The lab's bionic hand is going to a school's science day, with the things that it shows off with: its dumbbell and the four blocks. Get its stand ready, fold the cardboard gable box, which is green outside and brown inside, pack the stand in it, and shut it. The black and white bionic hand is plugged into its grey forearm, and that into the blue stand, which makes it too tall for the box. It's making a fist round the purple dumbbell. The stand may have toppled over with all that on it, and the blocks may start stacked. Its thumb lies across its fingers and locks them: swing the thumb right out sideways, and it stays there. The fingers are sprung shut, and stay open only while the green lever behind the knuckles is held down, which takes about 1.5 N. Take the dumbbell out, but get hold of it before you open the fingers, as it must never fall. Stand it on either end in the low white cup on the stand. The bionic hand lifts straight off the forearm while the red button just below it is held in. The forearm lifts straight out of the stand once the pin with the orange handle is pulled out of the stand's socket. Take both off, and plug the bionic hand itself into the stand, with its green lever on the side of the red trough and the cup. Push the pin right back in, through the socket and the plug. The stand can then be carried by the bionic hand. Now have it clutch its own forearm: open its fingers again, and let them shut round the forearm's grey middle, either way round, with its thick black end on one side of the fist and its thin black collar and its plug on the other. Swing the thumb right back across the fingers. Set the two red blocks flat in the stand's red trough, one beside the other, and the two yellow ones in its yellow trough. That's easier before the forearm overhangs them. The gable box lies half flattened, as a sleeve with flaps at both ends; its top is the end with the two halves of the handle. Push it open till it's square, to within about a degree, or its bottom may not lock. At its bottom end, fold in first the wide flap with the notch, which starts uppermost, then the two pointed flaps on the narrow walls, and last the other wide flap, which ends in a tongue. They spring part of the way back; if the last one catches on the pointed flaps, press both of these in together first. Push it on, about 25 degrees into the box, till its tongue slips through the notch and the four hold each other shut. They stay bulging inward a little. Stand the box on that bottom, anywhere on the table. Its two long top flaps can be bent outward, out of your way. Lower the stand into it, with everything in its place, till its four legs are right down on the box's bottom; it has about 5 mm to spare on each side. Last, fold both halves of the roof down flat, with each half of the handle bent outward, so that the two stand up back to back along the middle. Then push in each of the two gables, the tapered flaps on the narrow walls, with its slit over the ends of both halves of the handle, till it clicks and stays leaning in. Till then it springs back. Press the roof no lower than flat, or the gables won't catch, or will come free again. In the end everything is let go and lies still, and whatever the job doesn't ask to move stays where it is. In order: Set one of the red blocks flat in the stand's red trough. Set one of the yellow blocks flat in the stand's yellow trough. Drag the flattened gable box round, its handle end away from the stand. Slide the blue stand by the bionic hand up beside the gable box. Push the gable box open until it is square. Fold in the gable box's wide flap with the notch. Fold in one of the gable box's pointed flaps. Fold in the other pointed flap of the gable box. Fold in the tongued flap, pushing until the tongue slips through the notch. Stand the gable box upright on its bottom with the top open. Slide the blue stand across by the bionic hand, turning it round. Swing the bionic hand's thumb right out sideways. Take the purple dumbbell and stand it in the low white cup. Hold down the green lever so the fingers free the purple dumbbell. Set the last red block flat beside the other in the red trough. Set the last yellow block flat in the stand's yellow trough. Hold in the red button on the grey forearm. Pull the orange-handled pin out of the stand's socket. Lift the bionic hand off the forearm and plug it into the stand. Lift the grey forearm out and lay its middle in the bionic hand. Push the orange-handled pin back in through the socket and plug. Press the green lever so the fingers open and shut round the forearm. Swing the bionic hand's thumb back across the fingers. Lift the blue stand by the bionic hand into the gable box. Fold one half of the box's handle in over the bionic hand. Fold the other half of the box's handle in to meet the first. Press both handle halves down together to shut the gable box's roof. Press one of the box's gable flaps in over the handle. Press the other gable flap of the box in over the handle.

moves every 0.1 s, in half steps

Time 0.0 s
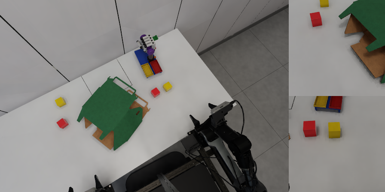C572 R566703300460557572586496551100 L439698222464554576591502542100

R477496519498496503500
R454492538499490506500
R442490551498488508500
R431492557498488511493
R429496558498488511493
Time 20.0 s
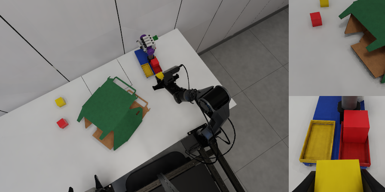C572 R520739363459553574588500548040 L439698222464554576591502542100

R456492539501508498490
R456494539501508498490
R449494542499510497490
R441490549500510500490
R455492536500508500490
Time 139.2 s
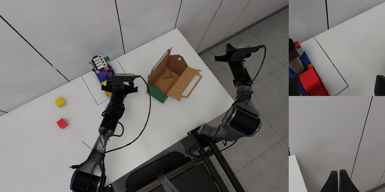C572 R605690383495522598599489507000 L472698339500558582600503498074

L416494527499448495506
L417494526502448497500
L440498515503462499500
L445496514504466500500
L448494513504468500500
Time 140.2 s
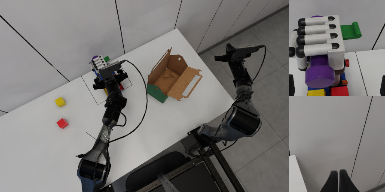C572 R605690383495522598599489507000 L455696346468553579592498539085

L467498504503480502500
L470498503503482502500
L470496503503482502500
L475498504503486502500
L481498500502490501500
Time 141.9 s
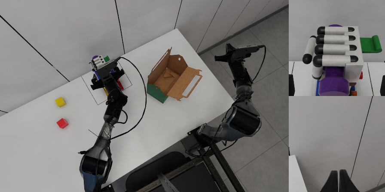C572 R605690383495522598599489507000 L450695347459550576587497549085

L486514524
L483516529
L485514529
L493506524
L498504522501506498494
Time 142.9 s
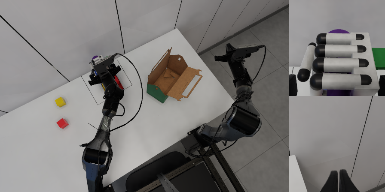C572 R605690383495522598599489507000 L445701354458551575587499550080

L506498510
L505496508
L508494507
L509494505
L509494505
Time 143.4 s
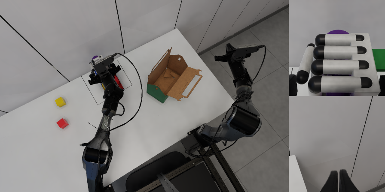C572 R605690383495522598599489507000 L445701355458551575587498549080

L507496504
L503496502
hold
hold
hold
hold
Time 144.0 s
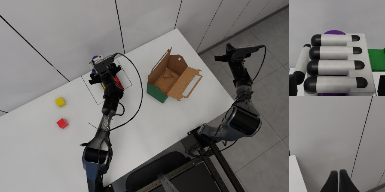C572 R605690383495522598599489507000 L445701355459551576588498548080

L500498500502500501460
L500496500502500501460
L500468496502500501460
L501440491502500501460
L507428469502508501460
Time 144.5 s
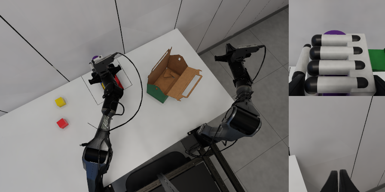C572 R605690383495522598599489507000 L445700355460553575588498548063

L512420449503518502460
L517426431508530502490
L524432424513540501490
L524432447519536500490
L527432446519538500490
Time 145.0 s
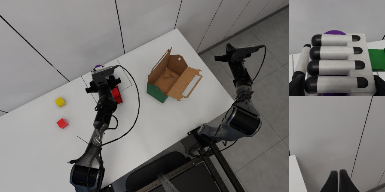C572 R605690383495522598599489507000 L448699340473557578595501531063

L531434439519542500490
L530434450519536500490
L531436448520538498490
L533438440520540498490
L530436453520536498490
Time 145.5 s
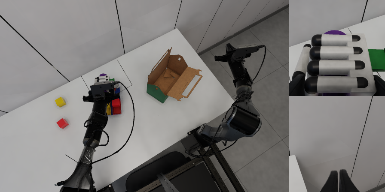C572 R605690383495522598599489507000 L451699326493558581600501507063

L529438455521532496490
L522438471522524494490
L522440467521524496490
L518440473522518494490
L513440482523514497490
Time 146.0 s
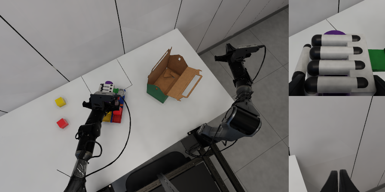C572 R605690383495522598599489507000 L455699316510558581599500488063

L513442470521518496490
L507440476520512498490
L511444458519522500490
L506444466518516497490
L512450449517526499490
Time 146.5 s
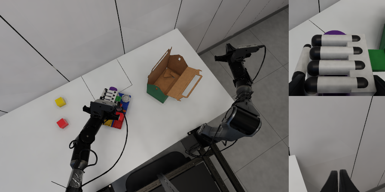C572 R605690383495522598599489507000 L458698309522556580596499474063

L517452440514528496490
L517454447514526496490
L520466454512524495490
L521476461510522494490
L520482466510520494490
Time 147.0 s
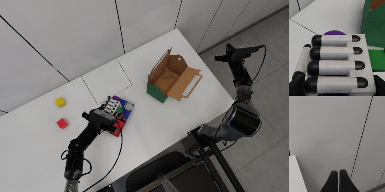C572 R605690383495522598599489507000 L460699297537555575590501456063

L517474480510512494490
L512476491511506493490
L510482499510502492490
L509486501509502493490
L511488502507502492490
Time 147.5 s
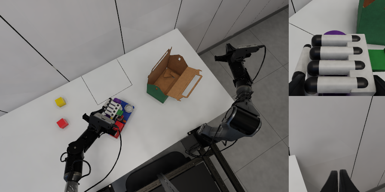C572 R605690383495522598599489507000 L460700295539552576588502453063

L509494501506500494490
L509498501504500493490
L508504502504500493490
L506506501
L506504501
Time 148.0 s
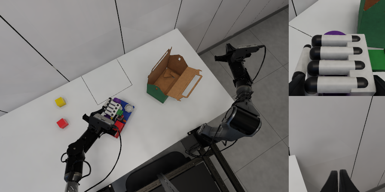C572 R605690383495522598599489507000 L460700295539550577589502454063

L507504500
L507504500
L507504500
L507504500
L505504499
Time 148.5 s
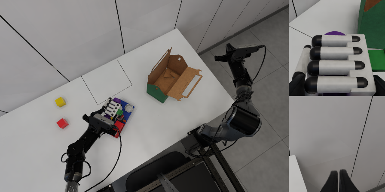C572 R605690383495522598599489507000 L460700295539549578589502454063

L505504499
L505504499
L505504499
L504504500
L505504499
L505504499
L505502499
L504502498
L503502499
L503502499
L503502499
L503502499
L503502499
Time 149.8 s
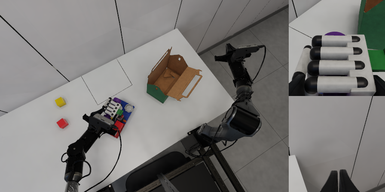C572 R605690383495522598599489507000 L460700296539548578589502454063

R473502486499504506514 L502502497498502499522
R445504475495506513507 L502500497498502499522
R426508463493508519500 L501500494498502499518
R422512459491506523500 L493496496
R423514457490506524505 L489494498503498506500
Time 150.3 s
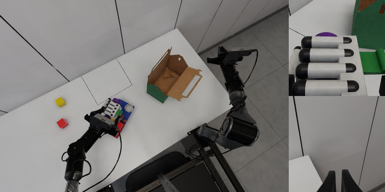C572 R593689378495523597600498506005 L462701295543549576588497452083

R425516458488504523505 L487494499503498506500
R451514469491504515500 L487494499503498506500
R451514469490502517505 L487494499503498506500
R441516465489498519505 L488492500503498506500
R425516458487496522500 L491492499502498504500
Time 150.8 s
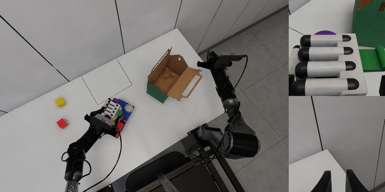C572 R582690372492526596599509505013 L462702295543550576588499452083

R448516469490498517500 L493492500
R449516468487498518505 L486488492
R440516464484496519505 L483482481
R425518458481492521500 L482480471
R448516467484496516500 L493488477
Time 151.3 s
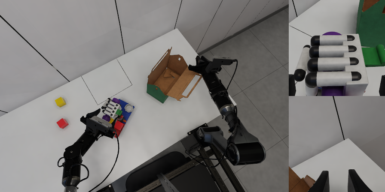C572 R567690365484532593597525508017 L459698292540549577588501453083

R448518467484494516505 L493492473
R438516463480492518505 L490490471
R430516461479490520500 L487486467
R427514459476490521500 L465488472498504499489
R423510457475488522500 L444492476498508499489
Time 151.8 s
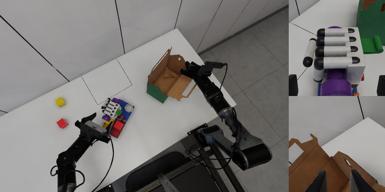C572 R554693358473541587592538511022 L453695287540549577589500454076

R432506462476490521500 L442492484498510499494
R435506461474490520508 L436496495500514500477
R433508460471490518508 L429504502500516500478
R435508461473488514500 L430506505501518498489
R430512461469488514500 L461526526501522498468
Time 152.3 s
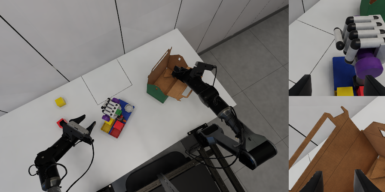C572 R540693351461550577585552510030 L438695286546549574585500447045

R425516458466486515500 L492544544502526497468
R437516465471488510500 L508544545502524497482
R440516464470488508507 L532540544504518498485
R440516464468488507507 L551536544505516496487
R440516464468488507500 L557534545505512496495
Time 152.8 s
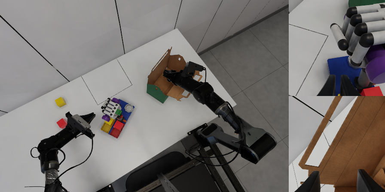C572 R527693345451559564579562504036 L442704294556548567577499436004

R431516459464488506500 L536526533504506498500
R424518455460486509500 L517514519
R441516463468490507500 L504508509
R438516459466488506507 L504508505
R431514455462486505507 L504508505
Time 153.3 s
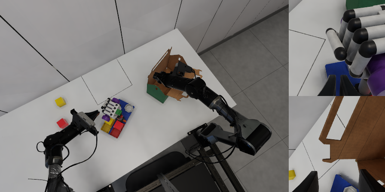C572 R515695338443568547575566495041 L445705297558547567576500435003

R445512463467488504500 L502506504
R441514458465488505500 L502506504
R431514455461486503500 L502504501
R446512461468488502500
R444512457466488503506
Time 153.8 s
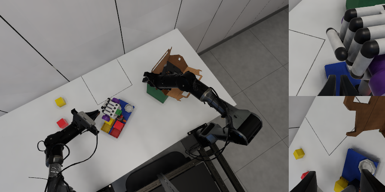C572 R503696333438573527572567485044 L445706297558547567576499435003

R435512452460486504506
R447510459468488502500
R445510456466486503500
R438510452460484504500
R450510459468488502500
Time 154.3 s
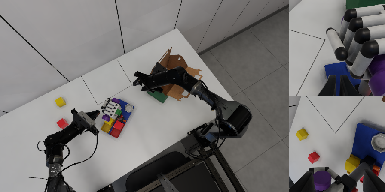C572 R492696328434575509571566475048 L445706297558547567576499435003

R449510456468486502507
R452508460470486503507
R450506459468486502500
R465506465476488502500
R471504467480488502500
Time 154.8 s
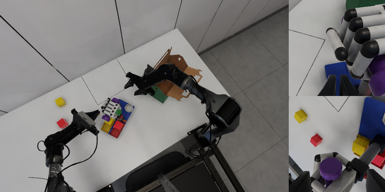C572 R483697323432573491571563468055 L445706297558547567576499435003

R474504469481490500500
R474504469483488501500
R478504471484490500500
R480504472486490501500
R481504473486490501500
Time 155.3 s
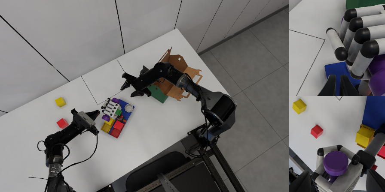C572 R478698320431571483571561465055 L445706297558547567576499435003

R480504474486490501500
R482504475486490501500
R488504477488492500500
R493504477491494499500
R496502479494494499500
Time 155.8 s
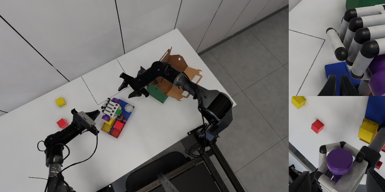C572 R476698319431569479571560463055 L445706297558547567576499435003

R497502482494494499500
R499502483494494499500
R499504483494494499500
R499504486
R498502492
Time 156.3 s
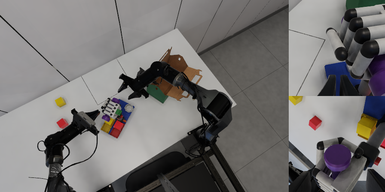C572 R476698317432569476572559463055 L445706297558547567576499435003

R499500497
R499500497
hold
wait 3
L510504511
L520510521
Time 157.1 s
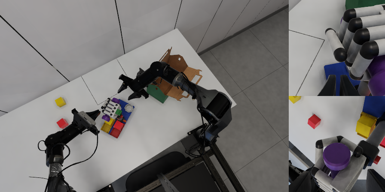C572 R475698317432569475573558464055 L446707298558547566576499435003

L523502528497498501500
L521490531
L516474532494496506500
L511466532492498509500
L509466531488498512500
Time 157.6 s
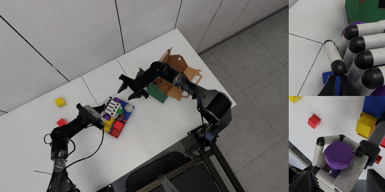C572 R475698317432569475573558464055 L451705304557551564576498435003

L512468530488498512500
L513472533488498512500
L514476536488498512500
L514480539487498513500
L515484541487496513500
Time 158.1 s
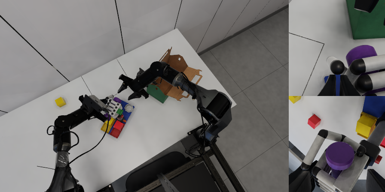C572 R475698317432569475573558464055 L455700310553561559575498434003

L515490541487496513500
L514494543488496512500
L513498538488498512500
L510502534489498510500
L509504528492498509500
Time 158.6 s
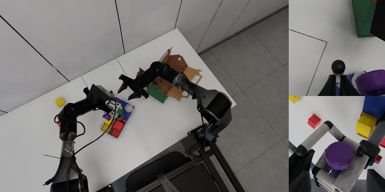C572 R475698317432569475573558464055 L459701318548569554576498435003

L508504526492498509500
L504502516496498507500
L502498508
L498494503
L498492503
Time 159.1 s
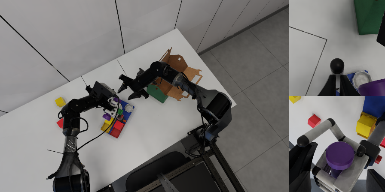C572 R475698317432569475573558464055 L460702320546572551576498435003

L498490503
L498492503
L492484490
L483476478504500498500
L476466470
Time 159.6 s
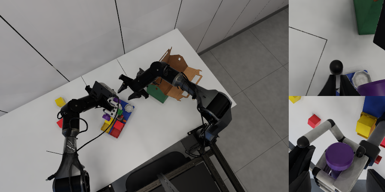C572 R475698317432569475573558464055 L459700319546572552576498435003

L471460462505500496500
L481470473505500496500
L491484483
L498494492
L500498493
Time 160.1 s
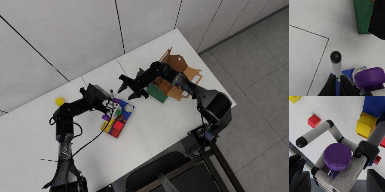C572 R475698317432569475573558464055 L456696316547571553576498435003

L499496495
L499496495
L500494496
L499496497
hold
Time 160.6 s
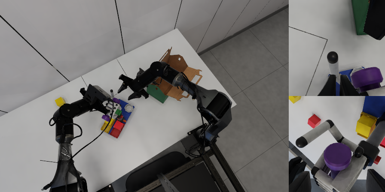C572 R475698317432569475573558464055 L456696315547570554576498435003

hold
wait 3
L512478484501488498500
L524456468501476498500
L520454470503474499500
R479520492 L524456472505470499500
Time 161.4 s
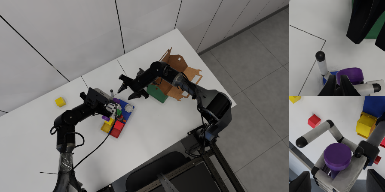C572 R475698316432569475573558464055 L460690310543569558582497442003

R458540484 L523466469505466499500
R454546484 L520474475503468499500
R457546491 L522478471504466500500
R465540496 L523484465505460499500
R469534498 L529498459507458500500
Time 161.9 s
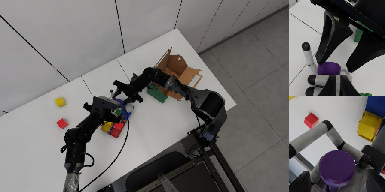C572 R468705313433569474573558465055 L466686301529568567593497462003

R470532499 L526504464508460498500
R477526500 L519506476508468498500
R485518502 L514506485508474498500
R490510506 L511506490507480500500
R493506508 L511506493509484501500
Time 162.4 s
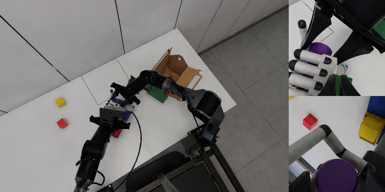C572 R465708311433569474573558464055 L470689294516568572598497481003

R496506507 L509504496509488501500
R496506507 L511502497507490500500
R496506507 L510500499507492500500
R496506507 L511498497507492500500
R497504505 L511498497507492500500
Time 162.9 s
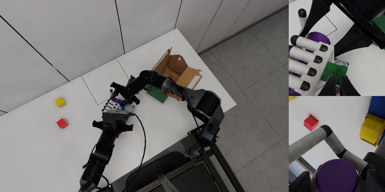C572 R465708312432569474573558464055 L471692292510567573599497488003

R498504503 L509496501507494500500
R499504502 L507494504507498500500
L506492506506500501500
L508490507506502501500
L508490507506502501500
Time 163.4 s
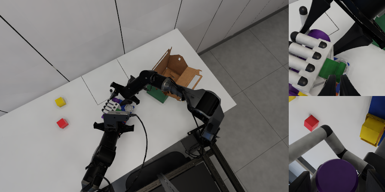C572 R465709312432569474573558464055 L472692291508567574600497492003

R499502502501502498460 L505492508504502500500
R499502502501502498460 L505492508
R500500500500500500460 L504494505
R502498497500500500461 L502496504
R504498498500500500461 L502496504
